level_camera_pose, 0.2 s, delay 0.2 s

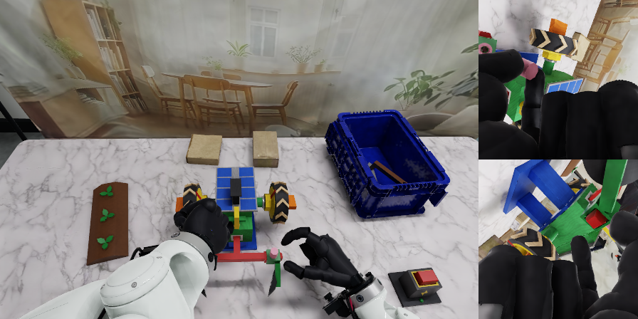R 102 591 279, -100 -3 -3, 3 5 -100, 32, tips -19 -136 198, -7 -171 192, -30 -137 94, -13 -136 82, 2 -128 80. L -82 519 275, -37 91 19, 36 -4 93, 12, tips -26 156 181, -17 164 176, -29 139 86, -18 136 76, 1 130 70. Camera 715, 0 73 68, 100 0 0
R526648320400497497503505400032t500500500i500500500m500500500r500500500l500500500 L479630319463591519536496593012t500500500i500500500m500500500r500500500l500500500

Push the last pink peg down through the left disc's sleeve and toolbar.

R526648320400498497503505400035 L481633317454587520532495595004
